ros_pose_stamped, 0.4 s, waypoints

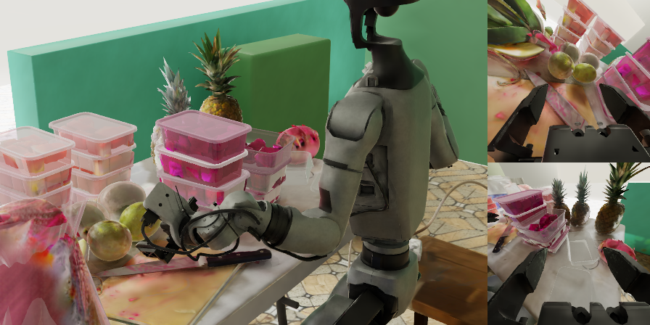R 163 -275 184, 89 38 -26, 38 -92 -4, 82. L 308 277 97, 90 -31 -30, -15 -87 47, 82. Camera -329 1191 640, 42 -83 -36, -89 -45 0
right_pose: {position: {x: 0.1630, y: -0.2745, z: 0.1838}, orientation: {x: -0.782, y: -0.142, z: -0.591, w: 0.135}}
right_gripper: {position: 0.0818}
left_pose: {position: {x: 0.3081, y: 0.2770, z: 0.0972}, orientation: {x: 0.803, y: 0.073, z: 0.539, w: 0.245}}
left_gripper: {position: 0.0818}

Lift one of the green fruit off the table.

left_pose: {position: {x: 0.3595, y: 0.2732, z: 0.0606}, orientation: {x: 0.838, y: 0.178, z: 0.450, w: 0.251}}
